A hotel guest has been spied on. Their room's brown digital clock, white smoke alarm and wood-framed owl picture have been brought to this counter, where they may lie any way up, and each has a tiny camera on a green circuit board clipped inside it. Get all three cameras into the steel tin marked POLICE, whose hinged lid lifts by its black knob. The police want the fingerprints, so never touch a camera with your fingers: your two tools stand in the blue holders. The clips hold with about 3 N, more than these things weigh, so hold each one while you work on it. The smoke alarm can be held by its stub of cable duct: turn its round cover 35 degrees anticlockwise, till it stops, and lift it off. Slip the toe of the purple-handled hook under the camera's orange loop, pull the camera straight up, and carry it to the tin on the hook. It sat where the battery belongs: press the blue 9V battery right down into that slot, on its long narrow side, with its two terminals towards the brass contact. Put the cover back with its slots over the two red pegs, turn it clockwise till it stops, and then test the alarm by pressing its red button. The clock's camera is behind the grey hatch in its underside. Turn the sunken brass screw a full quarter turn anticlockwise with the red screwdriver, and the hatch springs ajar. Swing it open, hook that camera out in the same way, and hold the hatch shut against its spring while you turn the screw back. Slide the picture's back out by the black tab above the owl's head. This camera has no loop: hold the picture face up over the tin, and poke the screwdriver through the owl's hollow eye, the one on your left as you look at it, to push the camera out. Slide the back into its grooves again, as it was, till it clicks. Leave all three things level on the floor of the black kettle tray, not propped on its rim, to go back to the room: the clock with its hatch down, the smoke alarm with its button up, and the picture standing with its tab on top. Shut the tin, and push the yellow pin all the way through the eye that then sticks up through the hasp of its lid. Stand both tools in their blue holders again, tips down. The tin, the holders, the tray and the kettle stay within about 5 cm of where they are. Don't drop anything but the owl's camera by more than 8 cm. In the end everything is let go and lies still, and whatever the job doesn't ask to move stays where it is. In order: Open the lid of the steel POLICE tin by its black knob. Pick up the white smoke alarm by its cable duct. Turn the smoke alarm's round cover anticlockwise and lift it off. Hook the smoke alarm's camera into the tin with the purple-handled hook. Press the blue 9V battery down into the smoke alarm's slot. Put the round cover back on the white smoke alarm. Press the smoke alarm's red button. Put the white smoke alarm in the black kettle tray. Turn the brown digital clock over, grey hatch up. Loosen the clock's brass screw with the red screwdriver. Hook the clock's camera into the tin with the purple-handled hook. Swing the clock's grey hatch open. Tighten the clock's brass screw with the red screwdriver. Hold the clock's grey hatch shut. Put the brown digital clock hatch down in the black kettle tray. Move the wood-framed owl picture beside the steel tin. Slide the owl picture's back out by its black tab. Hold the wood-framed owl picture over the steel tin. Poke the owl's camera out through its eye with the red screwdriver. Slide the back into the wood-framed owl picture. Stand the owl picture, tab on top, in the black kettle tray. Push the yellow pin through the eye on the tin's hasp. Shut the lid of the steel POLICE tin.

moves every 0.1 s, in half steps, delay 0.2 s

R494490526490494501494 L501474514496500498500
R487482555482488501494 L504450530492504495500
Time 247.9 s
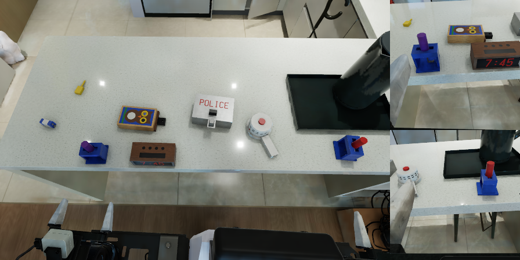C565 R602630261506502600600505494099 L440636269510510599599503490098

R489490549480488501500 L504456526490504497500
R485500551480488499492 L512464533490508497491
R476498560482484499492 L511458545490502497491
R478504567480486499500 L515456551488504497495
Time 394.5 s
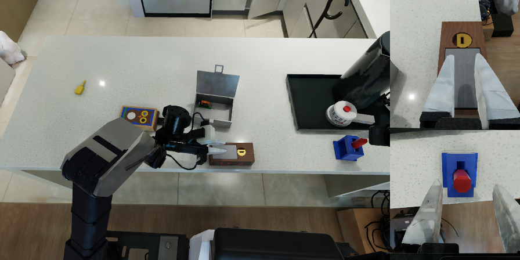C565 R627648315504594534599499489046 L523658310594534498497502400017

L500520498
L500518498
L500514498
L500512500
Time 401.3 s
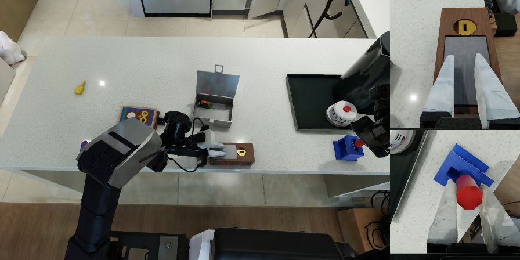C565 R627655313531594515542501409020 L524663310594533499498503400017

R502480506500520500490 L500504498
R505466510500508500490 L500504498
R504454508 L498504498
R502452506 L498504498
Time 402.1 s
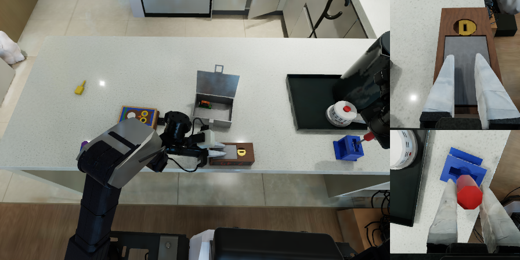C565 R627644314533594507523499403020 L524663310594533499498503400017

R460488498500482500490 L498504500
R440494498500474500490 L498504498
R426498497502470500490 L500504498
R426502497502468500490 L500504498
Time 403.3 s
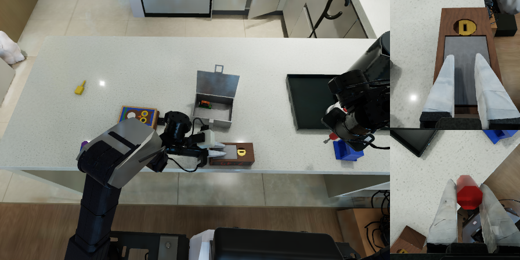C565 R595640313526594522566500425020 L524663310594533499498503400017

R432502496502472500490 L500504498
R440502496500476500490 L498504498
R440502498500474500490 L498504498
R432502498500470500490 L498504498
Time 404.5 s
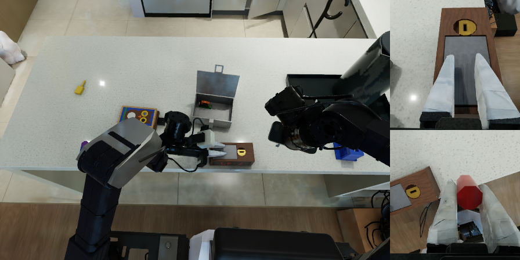C565 R561641311512594533594500466020 L524663310594533499498503400017

R434502496500472500490 L500504498
R438502496500476502490 L500504498
R448504497498480502490 L498504498
R458504499498482500490 L498504500
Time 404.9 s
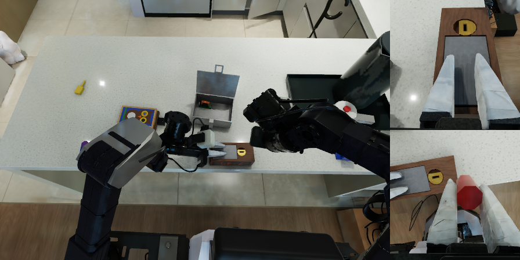C565 R546641311505594535599500486020 L524663310594533499498503400017

R462504498500484500490 L498504498
R470506498500488500490 L500504498
R482510499500492500490 L500504498
R490514501 L498504498
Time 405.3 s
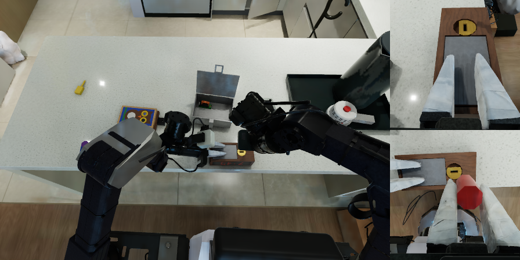C565 R540642310502594535600499496020 L524663310594533499498503400017

R494516500 L498504498
R496520498 L498504498
R496520500 L498504498
R498518500 L498504498
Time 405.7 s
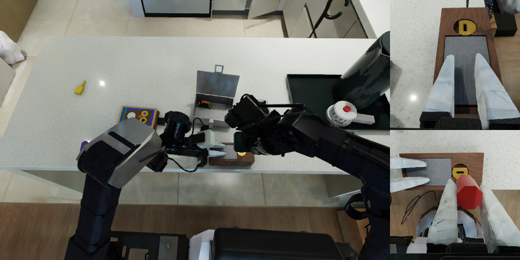C565 R538644310501594535600500498020 L524663310594533499498503400017

R498514500 L500504498
R498508498 L500504498
L498504498
L498504498
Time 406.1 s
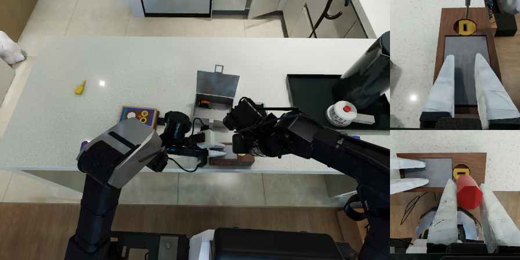C565 R538647310501594535600499498020 L524663310594533499498503400017

L498504498
L500504498
L500504498
L498504498
L498504500
L498504498
L500504498
L500504498
L498504498
L498504500
R500506502 L498504498
R500512504 L500504498
R502514504 L500504498
R504508502 L498504498
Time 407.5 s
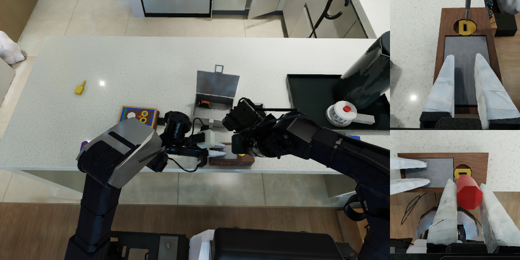C565 R537648310501594535600500498020 L524663310594533499498503400017

R502502502 L498504498
L498504498
L498504498
L498504498
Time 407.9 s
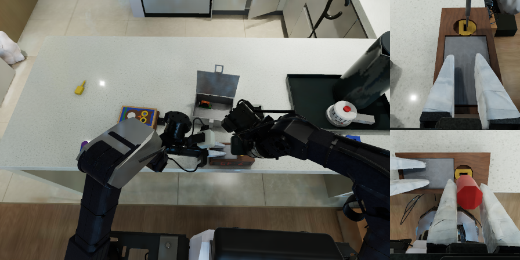C565 R537649310501594535600499498020 L524663310594533499498503400017

L500504498
L500504498
L498504498
L498504500
L498504498
L500504498
L500504498
L498504498
R500502502 L498504500
R500502502500498502490 L498504498
L500504498
L500504498
L498504498
L498504500
L498504498
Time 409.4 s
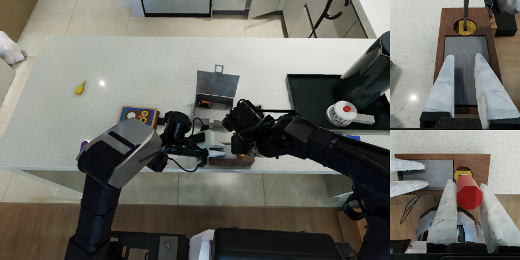C565 R537650311500594535600500499020 L524663310594533499498503400017

L500504498
L500504498
L498504498
L498504500
L498504498
L500504498
L500504498
L498504498
R502506500 L498504498
R502512498 L498504498
R502512498 L498504498
R500512498 L498504498
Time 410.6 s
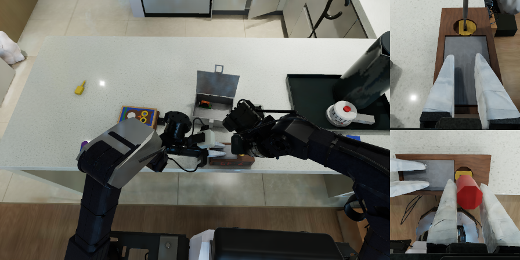C565 R537650311500594535600501499020 L524663310594533499498503400017

R500512500 L498504498
R500510500 L500504498
R500506500 L500504498
L498504498
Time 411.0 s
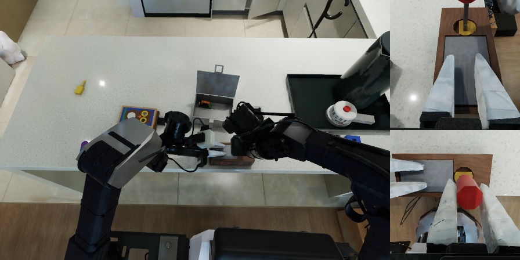C565 R538652311500594535600501499020 L524663310594533499498503400017

L498504498
L498504498
L500504498
L500504498
L498504498
L498504500
L498504498
L498504498
L500504498
L500504498
R500502500500486500490 L498504498
R500502498500470500490 L498504500
R500500498500466500490 L498504498
R502502500500466500490 L500504498
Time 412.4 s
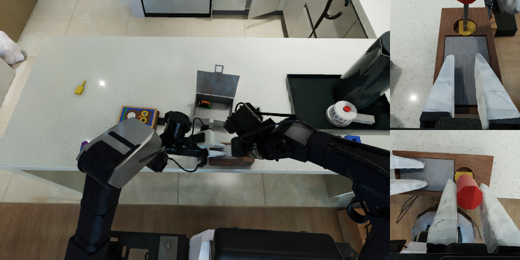C565 R537652311496593535599500511020 L524663310594533499498503400017

R502502500500464500490 L500504498
R502502500500464500490 L498504498
R502502500500464500490 L498504498
R502502500500466500490 L498504498
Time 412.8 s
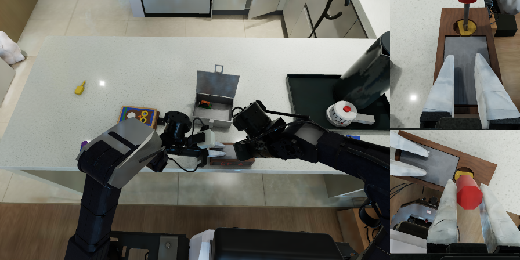C565 R537652310488593534594500533020 L524663310594533499498503400017

R502502500500466500490 L498504498
R502502500500464500490 L500504498
R502502500500464500490 L500504498
R502502500500466500490 L498504498
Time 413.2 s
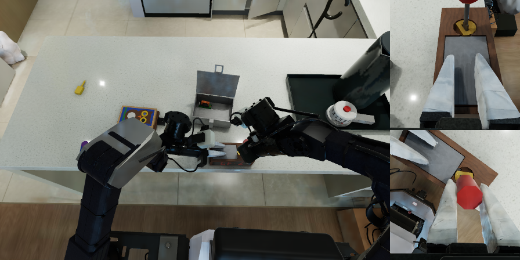C565 R537652310478593529580500560020 L524663310594533499498503400017

R502502500500466500490 L498504498
R500502502498464498490 L498504498
R500500502498464498490 L498504498
R502502502498466498490 L498504498
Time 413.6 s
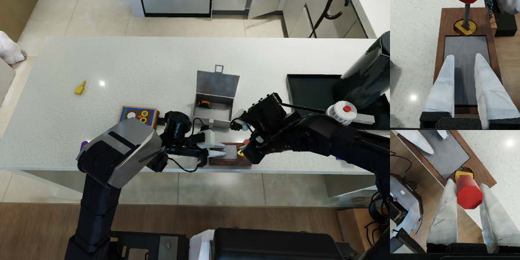C565 R537652310471593523561499579020 L524663310594533499498503400017

R500500502500466500490 L500504498
R500500502500464500490 L500504498
R500500502500464500490 L498504498
R500500502500466498490 L498504498
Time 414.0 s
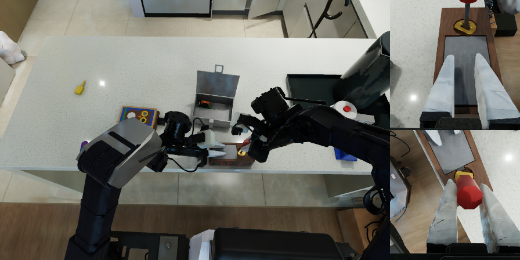C565 R537652310467593514538499593020 L524663310594533499498503400017

R500500502500466498490 L500504498
R500500502500464498490 L500504498
R500500502500464500490 L498504498
R500500502500464500490 L498504498
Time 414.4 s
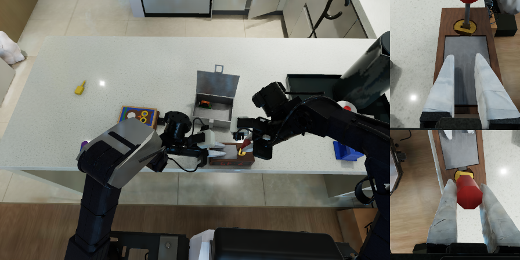C565 R537652309465593507515499599020 L524663310594533499498503400017

R500498504500464500490 L498504498
R500500502498464498490 L498504498
R500500502498480498490 L498504498
L500504498
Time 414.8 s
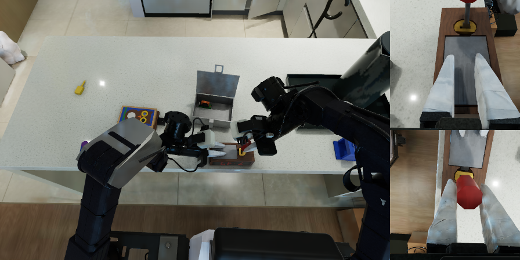C565 R537652309464593497488499599020 L524663310594533499498503400017

L500504498
L498504498
L498504498
L498504498
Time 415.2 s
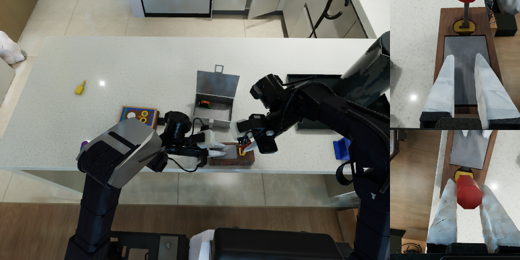C565 R537652309465593494483500599020 L524663310594533499498503400017

L500504498
L500504498
L498504498
L498504498
L498504498
L500504498
L500504498
R500484500500508500490 L482484499
R498470498500516500490 L462464498
R504456500500514500490 L445456515500494502500
R510444499502506502490 L438452540506486504500
R508452503504504502490 L454452541510488499500
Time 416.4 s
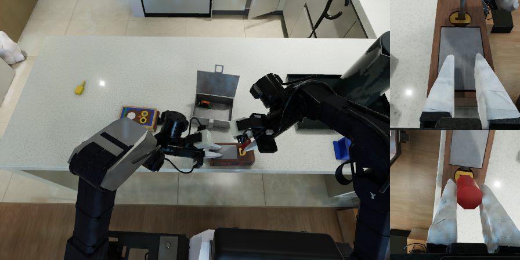C565 R537649309466594494488502599020 L518663310592538498499497400017

R522470507504508502490 L457458545512488501500
R541484508502512502490 L451466553512484505500
R551486507502514502490 L444468562512480507500
R561488506502514502490 L441466558512482507507
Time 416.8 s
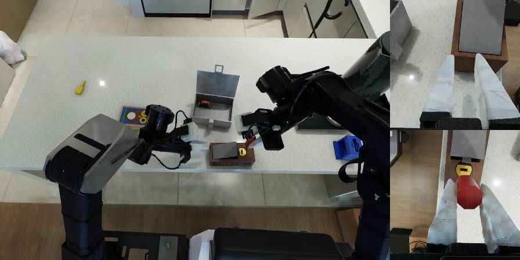C565 R541644309466594496492501600020 L507662316588546507511496401017

R566488504502514502490 L439466554510482507507
R574488505502516502490 L435466552510482507500
R574488505502516502490 L433464548510482507500
R574490505502516502490 L431464544511482509500
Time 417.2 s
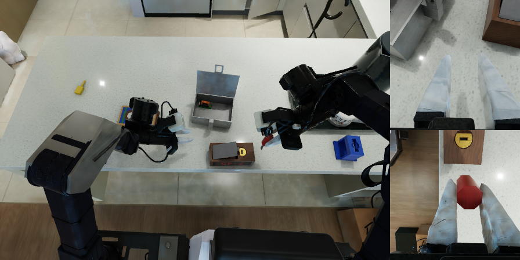C565 R552643310466594499498501600020 L496663323582554517522497403023

R572490506502518502490 L430464542511482509500
R572490506502518502490 L430462536511484509506
R572488506504516502490 L428464531509484511506
R574490505504516502490 L428462531509484511500
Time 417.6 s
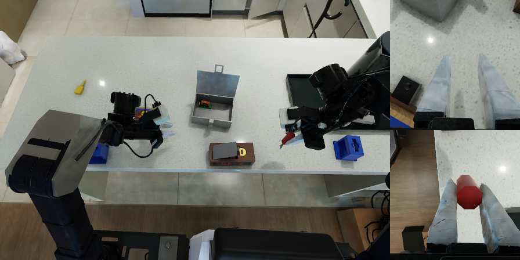C565 R566643311466594501507501600020 L482662328573563525535498406024

R574490505502518502490 L427460525509484511500
R574490505502518500490 L425460521509484511500
R574490503502518500490 L425460517507486512500
R574490501502516500490 L425460513507486512507
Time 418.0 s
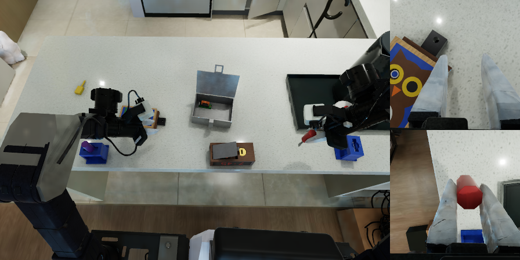C565 R582642312466594506517500598020 L466662330561573531546499411028

R574490503502516502490 L424458509505484512507
R574490503500518502490 L426458505505486512500
R574490505502518500490 L428456500505486512500
R575492507502518500490 L428458494505486512500
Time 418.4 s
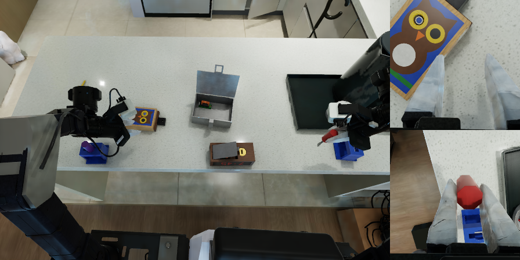C565 R596641312466594509526500597020 L451660328550581531555498416035

R574492505502516500490 L429456490505488512500
R572492506502516500490 L431456486503488512507
R568492506502516500490 L433456482503488512507
R566492506502516502490 L435456480503488512500
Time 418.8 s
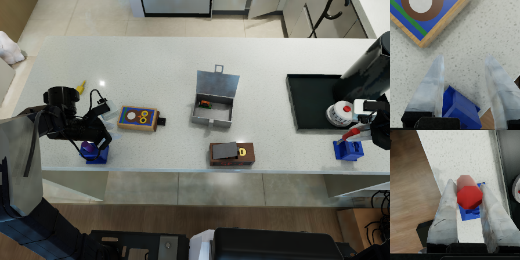C565 R608641312468594511534500594020 L439657323541587529561497421036

R556494505502514502490 L443454478503488512500
R542496505502512500490 L453456481503490510500
R528496504502508500490 L461460486504492508500
R522494503 L468466494506494508500
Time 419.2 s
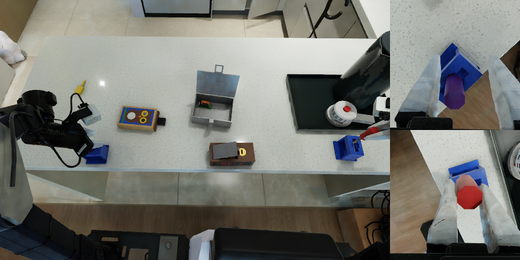C565 R620641313468594514542500591020 L427653314531592523568495427041

R520494501502506500490 L474468498508496505500
R514494503 L480470503510498505500
R508502502 L487474513512498503500
R506508502 L495478516514500503500
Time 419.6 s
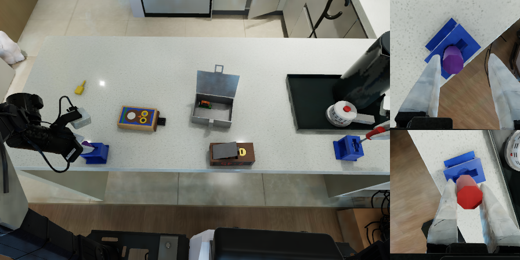C565 R624641313469594515543500590020 L423651310528594520570494429041

R506510502 L497480518514502503500
R504510502 L497478518514502503500
R504512502 L497478518514502503500
R504512500 L497480518514502501500
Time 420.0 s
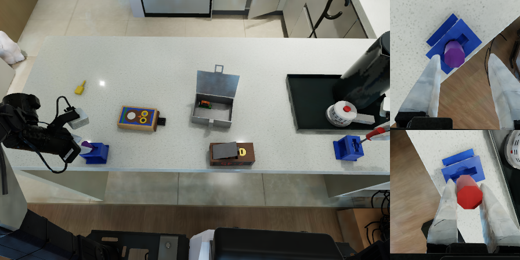C565 R624643313469594515544500590020 L422651310527594520571494430041

R504504500 L497484514510500501500
L498492508506500502500
R502494504 L498496504
R502494502
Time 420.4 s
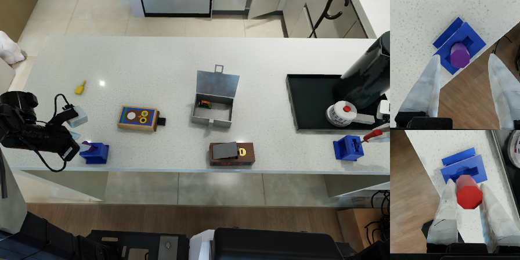C565 R625645313468594515544501590020 L421649312526594524571499429041

R502494502
R502496502
R500496502
hold
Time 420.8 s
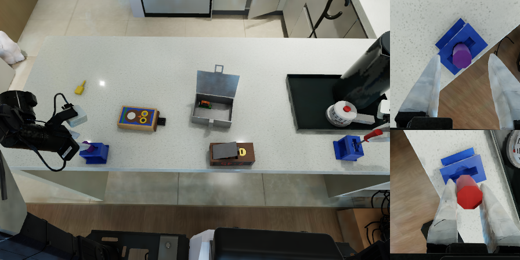C565 R625645314469594516544500590020 L421648312526593525571499429041

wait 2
R498514500
R496528500
R496542498
R496542498
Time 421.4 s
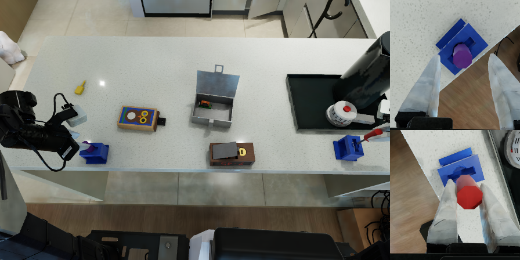C565 R625647314469594517545499589020 L421648312526593525571500429041

R496538498
R496526498
R496522498
R496520500
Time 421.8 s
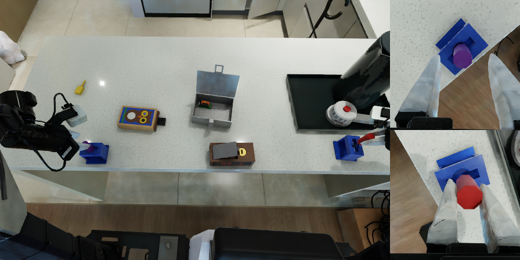C565 R625653314469594517545499589020 L421648312526593525571500429041

R496520500
R496518500
R496514500
R496516500
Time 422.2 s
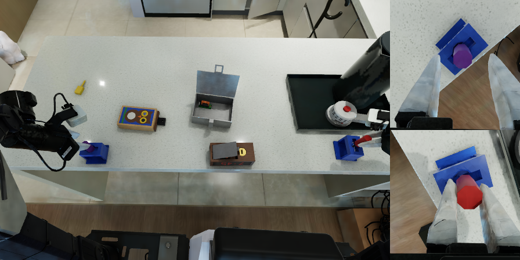C565 R625656314469594517545498589020 L421648312526593525571500429041

R496518500
R496516498
R496510498
R498508500
